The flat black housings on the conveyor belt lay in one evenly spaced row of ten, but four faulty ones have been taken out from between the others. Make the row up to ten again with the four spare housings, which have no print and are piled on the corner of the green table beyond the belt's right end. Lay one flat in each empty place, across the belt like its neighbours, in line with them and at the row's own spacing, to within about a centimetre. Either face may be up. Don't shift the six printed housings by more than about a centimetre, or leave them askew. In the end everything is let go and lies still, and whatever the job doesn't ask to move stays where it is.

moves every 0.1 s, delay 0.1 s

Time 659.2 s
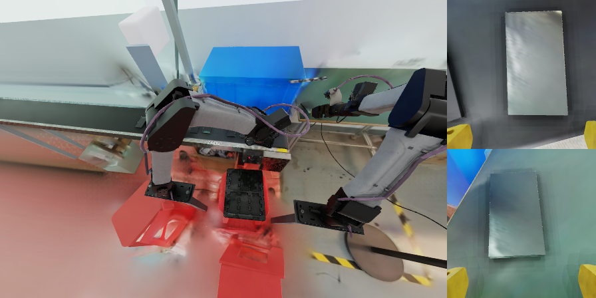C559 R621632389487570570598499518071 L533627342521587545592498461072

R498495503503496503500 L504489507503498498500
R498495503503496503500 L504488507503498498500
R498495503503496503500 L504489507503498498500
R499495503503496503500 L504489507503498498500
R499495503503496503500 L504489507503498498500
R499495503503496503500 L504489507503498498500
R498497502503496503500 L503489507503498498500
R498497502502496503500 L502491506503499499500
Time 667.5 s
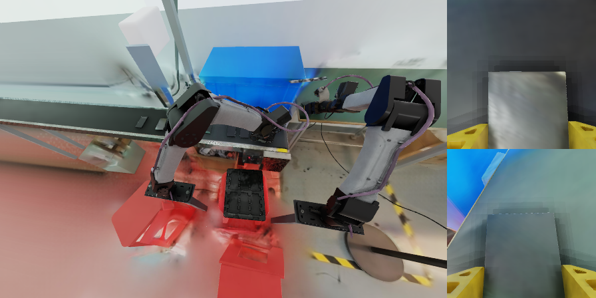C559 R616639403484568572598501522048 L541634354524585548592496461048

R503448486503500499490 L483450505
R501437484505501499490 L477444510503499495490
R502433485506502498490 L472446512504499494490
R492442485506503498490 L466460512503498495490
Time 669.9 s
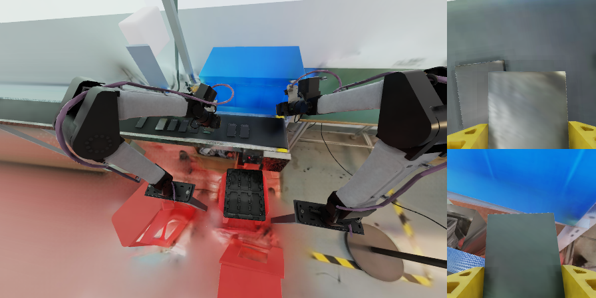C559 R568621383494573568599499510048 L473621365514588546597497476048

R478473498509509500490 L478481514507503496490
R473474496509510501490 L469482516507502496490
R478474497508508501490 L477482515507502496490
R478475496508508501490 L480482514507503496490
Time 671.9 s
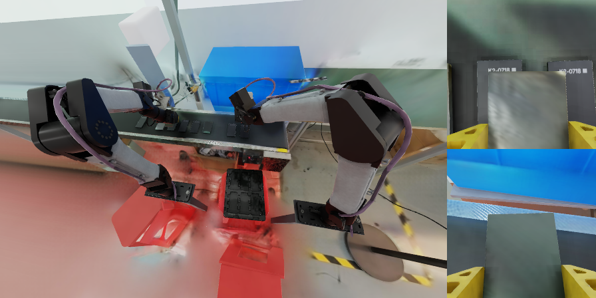C559 R516617373506570571600498495048 L417621376511587547599494489048

R480490496504509500490 L472483519506504500490
R473488496504510500490 L463483521506503500490
R480489496504508500490 L471484518506503501490
R480491494503508500490 L473485518506503501490
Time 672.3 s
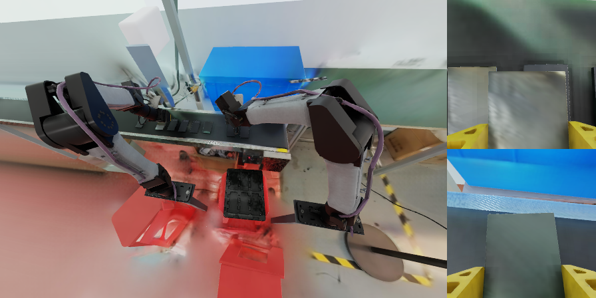C559 R505617371508570571600498491048 L406620378510587548599493490048

R481493494503509499490 L472486518506503500490
R474493496504510500490 L462486520506502500490
R483493495504508499490 L471486517506502501490
R484497493503507499490 L473488517506503501490
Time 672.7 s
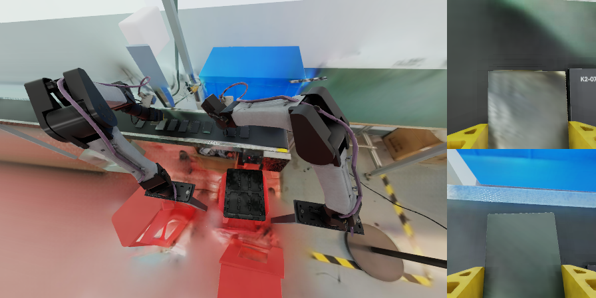C559 R493618368510570571599499487047 L393621381509587548600493493048

R486499495503507498490 L474491517506504501490
R483498498504507499490 L471493519506504500490
R486503497504505499490 L472498517506503501490
R492505495503504498490 L480499516506504501490
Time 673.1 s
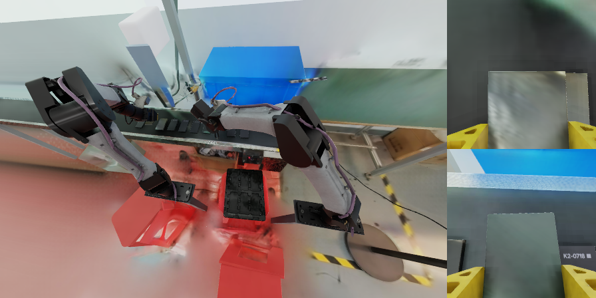C559 R486621366512570570599498485047 L384623383509587548600493493048

R496504498504504499490 L486499515506504501490
R497500502505505499490 L487496517507504501490
R499495503505504500490 L489489518508503502490
R500493504505504500490 L491488518509503502490
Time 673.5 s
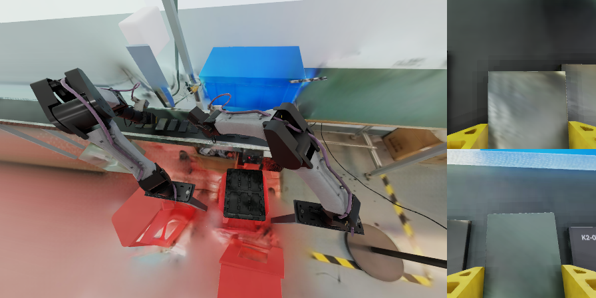C559 R484625365513571569599497485047 L382628382511588546599491492048

R503494503505504500490 L494489518509503502490
R503496504505503500490 L494492517508503502490
R503498504505503500490 L495495515508503502490
R502499504505503500490 L495496514507502502490
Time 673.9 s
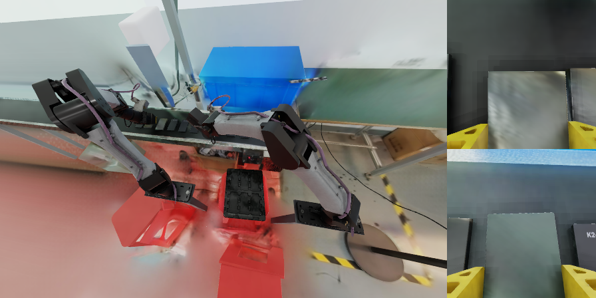C559 R483626365513571569599497484047 L381629383511588547599492491048

R503502503505503499490 L496496513507502502490
R504501503505503499490 L497496512506502501490
R504498503505503499490 L498496510506502501490
R504495502505503500490 L499494509505502501490
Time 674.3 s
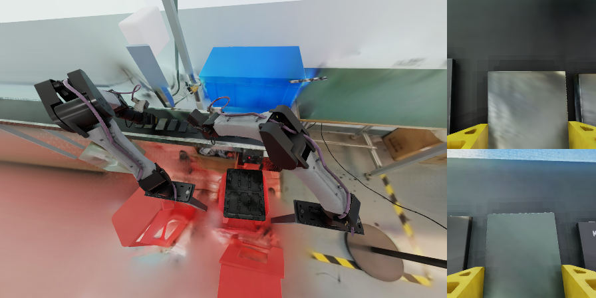C559 R483628365513571570599497484047 L380630384510587548599493491048

R504494502505503500490 L499493509506502501490
R504494502505503499490 L499492509505502500490
R504493502505503499490 L499492509505502500490
R504493502505503499490 L499492509505502500490
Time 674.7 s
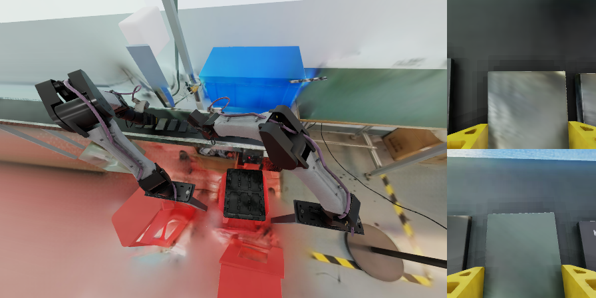C559 R483628365513570570599497484047 L380631384510587548599493491048

R504493502505503499490 L499492509505502500490
R504493503505503499490 L499492509505502500490
R504493503505503499490 L499492509505502500490
R504494503504503500490 L499492509505502500490
R504494503504503500490 L498492509505502501490
R504494503504503500490 L498493508504501501490
R504494503504503499490 L498494506503501501490
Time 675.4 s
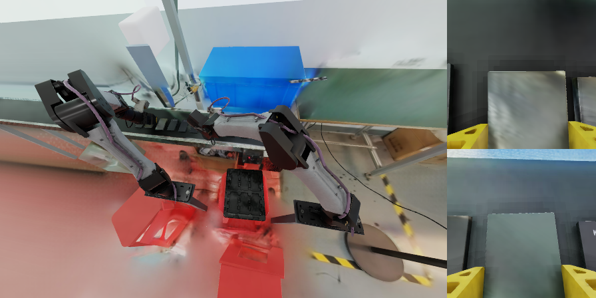C559 R483628365514570570599497483047 L380630385512586550599493490048

R504494503504503499490 L498495505
R504494502504502499490 L498495505
R503494502504502499490 L498495505
R503494502504502500490 L497495505
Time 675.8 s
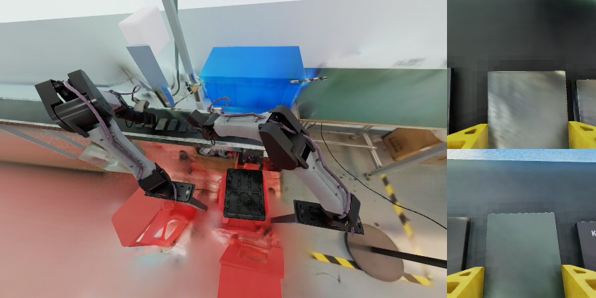C559 R483628365514570570598497483047 L381630386512586550599493489048

R503494502504502500490 L497495504
R503494502503502500490 L497495505
R503494502503502499490 L497494505
R503494501503502499490 L497494505
R503494502503502499490 L497494505
R503494501503502499490 L497494505
R503494501503502499490 L497494505
R503494501503502499490 L498495504
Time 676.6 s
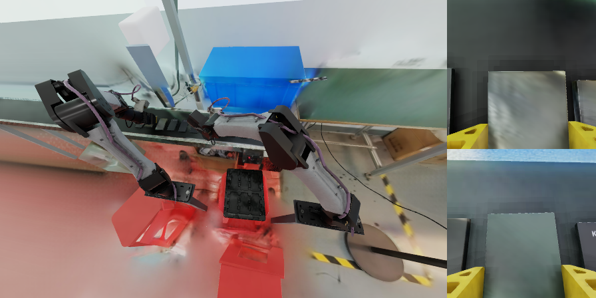C559 R483628365514570570598498483047 L380630386512585551599493489048

R503494502503501499490 L499497502
R503494502503501499490
R502495501503501499490
R502495501
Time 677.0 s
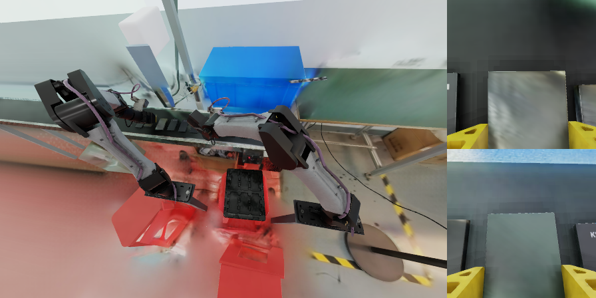C559 R484628365515569571598497482047 L380629387511585551599493489048

R500499501 L497502499501499501490
R498504500 L495505498501498501490
R498508500 L496509497
R498511500 L499515496
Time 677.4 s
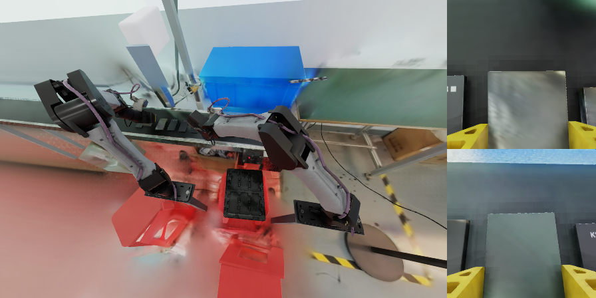C559 R483629365515569571598497482047 L379628387510584553599495489048

R499510501 L502519495
R501510502 L503521495497499498490
R502506501502501501514 L503516495498499499514
R502504501502501500509 L502511496498499499508
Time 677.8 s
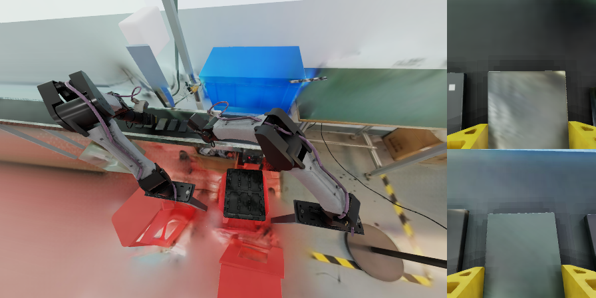C559 R483632365515568572598497482050 L378632387510584553599495490050

R502502501501501500505 L502508495499499499505
R501503500 L503507495
R501503500 L503507495
R501503500 L504508494498499498500
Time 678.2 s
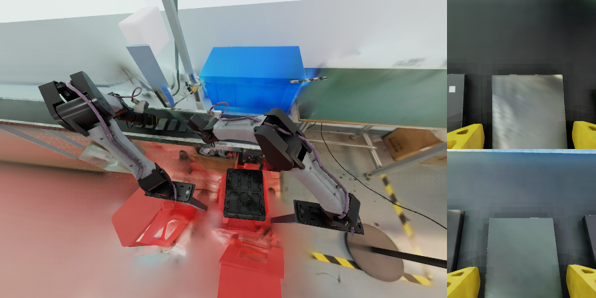C559 R483632365516567572598497482056 L378632388509584554599496490056

R501503500 L504508494497499498500
R501502500 L504507494497499498500
R501501500 L504506493497499498500
R499489501502500502500 L503495495500499500500
R498478502503500504500 L501483497502499502500
R497461503505500507500 L502469497
R496445504507500510500 L503456496
R498440502506500509500 L510448493
R501438500506500509500 L515446490
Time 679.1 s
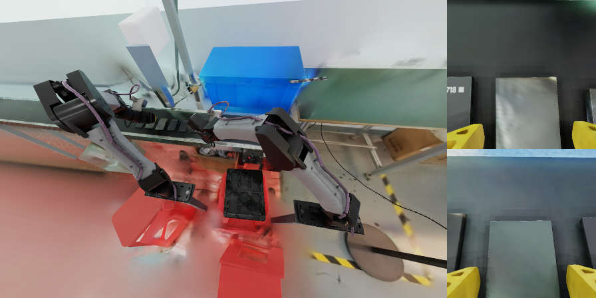C559 R483629365514567573598499482056 L378626388508583555599497490056

R504448497504500506500 L521453486
R510458493502498504500 L526461482497499499516
R513466490500496502500 L532465481496499498516
R515467488499494501500 L535467479495499498509
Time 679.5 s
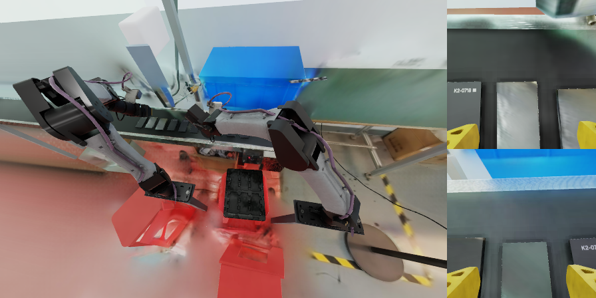C559 R484618364511565575598504482056 L382612385508582557599498489067

R512464490499492502516 L536467476495498499500
R511463491499490503516 L536470474495497499500
R510464491499489503509 L536473473494497499500
R510466491499488503500 L536476471493497499500
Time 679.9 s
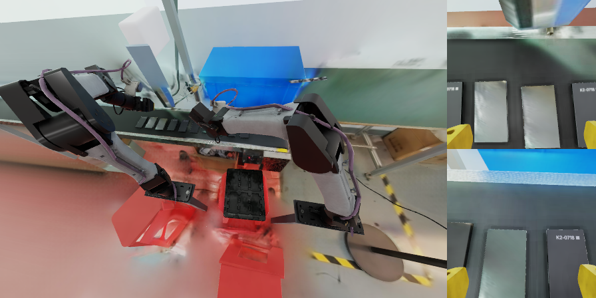C559 R488614359508568573599500489071 L392600381509582557599498487071

R512468493499488503500 L536479470492497499500
R513470493498488503500 L535478470493497499500
R513470493498488502500 L534476470494496499500
R512469492499488502500 L533473471494496499500
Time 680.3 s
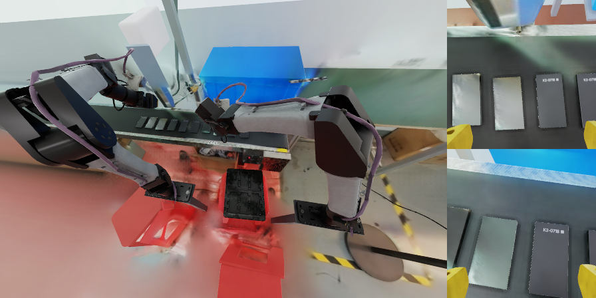C559 R492610356502571570600499499071 L404592375511584554599496486071

R512470491499488502500 L532471472495496500500
R513471490499487502500 L531471473495496500500
R512472491499488502500 L528474473495496500500
R511474493499489502500 L523478474495495500500
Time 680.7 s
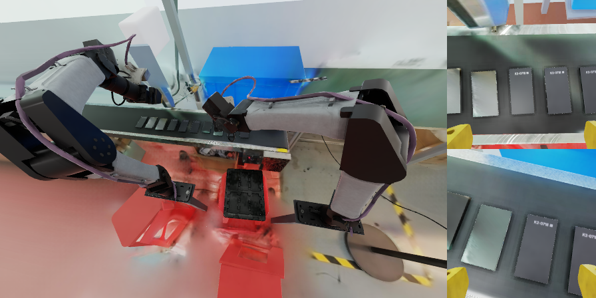C559 R496606352496574567600498509071 L415583370512585552599495485071

R508476494500490502500 L517484478495495501500
R509479494499491501500 L513487480495495501500
R509481493499492501500 L511488482496495501500
R509480494500493501500 L509489484497496502500
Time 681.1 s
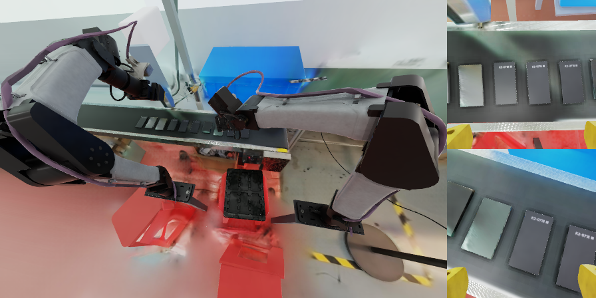C559 R498603350491576565599497517071 L421579366513586549599494485071

R509481494500494502500 L507489485498496502500
R509482495500495502500 L506490486499496502500
R509482496500495502500 L505490487499496502500
R509483496500496502500 L505490488500497502500
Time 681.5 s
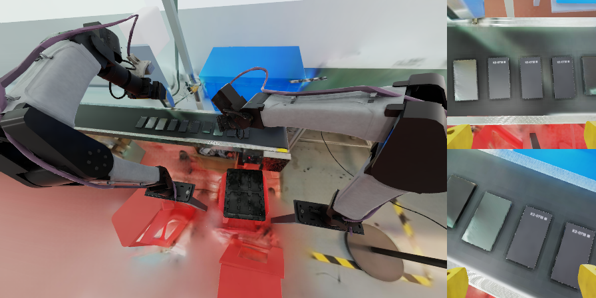C559 R500602349489577563598497521071 L424577364512587547599494486071

R508483495501496502500 L505489489500497502500
R507483496501496502500 L503490489500497502500
R506484497501497502500 L501492490500497502500
R505485498501497502500 L499494491500497502500
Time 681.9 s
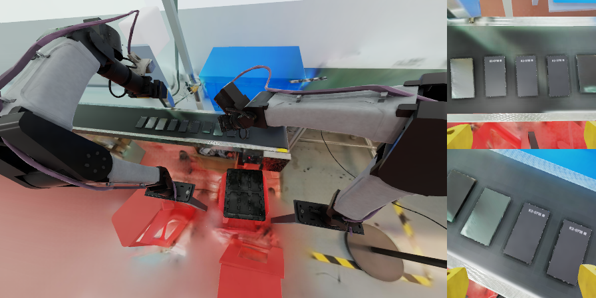C559 R501601348488577562597496524071 L426575363512587547599494486071

R505485499501498503500 L499495492500497502500
R505485500502498503500 L499495493500497502500
R505485500502499503500 L499495493500497502500
R504484500502499503500 L499494493501498502500
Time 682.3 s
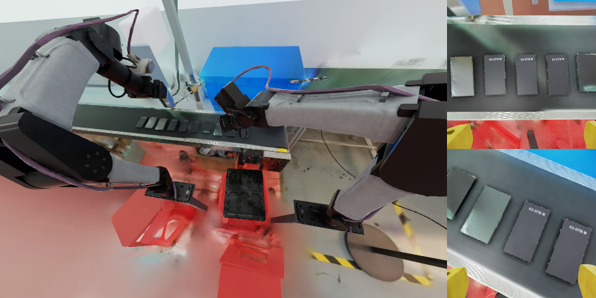C559 R501601347487578561597496525071 L426575362512588547599493487071

R504483500502499503500 L499495493501498502500
R504483500502499503500 L500495493501498502500
R504483500502499504500 L500495493501498502500
R503483500502499504500 L499495494501498502500
R503483500502499504500 L499495494500498502500
R503483500502499504500 L499495494500498502500
R503483501502499504500 L499496494500498502500
R503483501502499504500 L499496494500498502500
R503485500502499503500 L499497494500498502500
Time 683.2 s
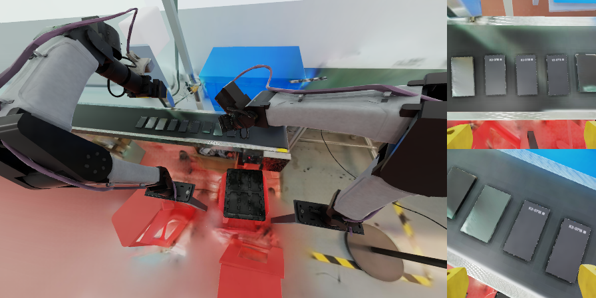C559 R502601347487578561597497525071 L426574362512587547599494487071

R502489500502499502500 L499497494
R502490500 L499497494
R502490500 L499497494500498502500
R502490500 L499497494500498502500
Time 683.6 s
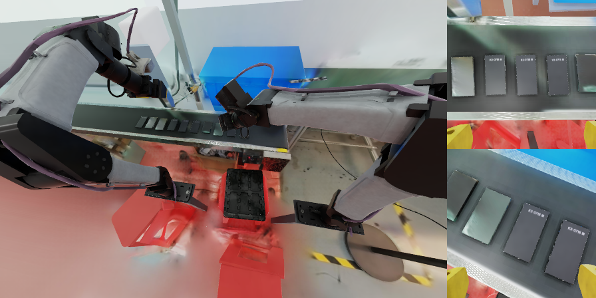C559 R502600347486577562597497525071 L426574362512587547599494487071

R502491500 L500497494
R502491500 L500497495
R502491500 L500499497
R502494500
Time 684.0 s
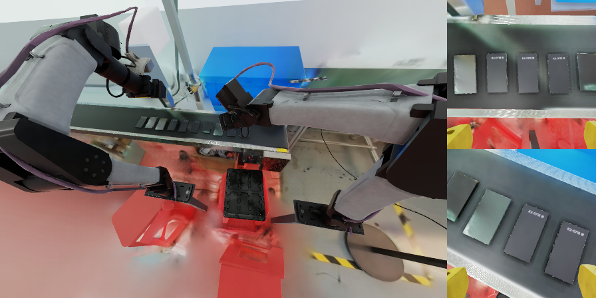C559 R502599347486577562597497525071 L426573361510587548599495488071

R502494500
R502495500
R501494501
R501494501
R501494501
R501494501
R501494501
R501494501
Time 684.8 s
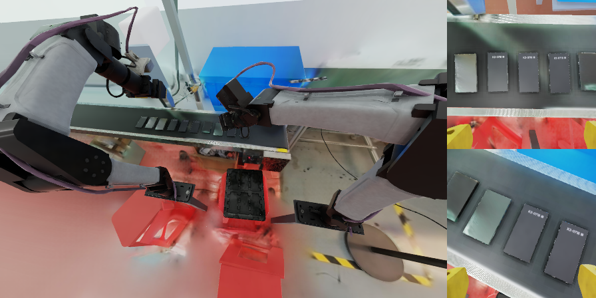C559 R502598347486577562597497525071 L426573361510588547599495489071

R501496500
hold
hold
hold
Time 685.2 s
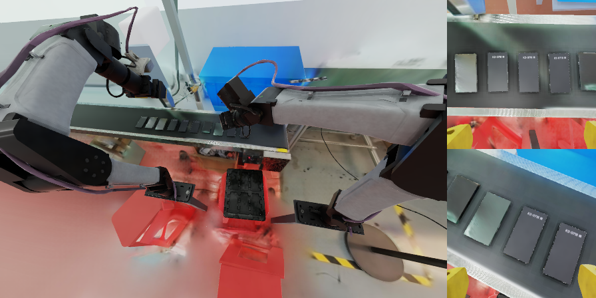C559 R502597347485577563597498526071 L426573361510587547599495489071

hold
hold
hold
hold
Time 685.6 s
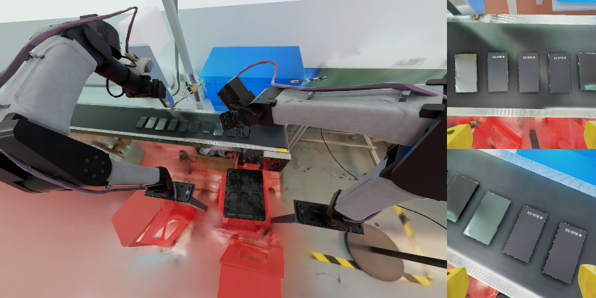C559 R503597347485577562597498526071 L426573361510587548599495489071

done
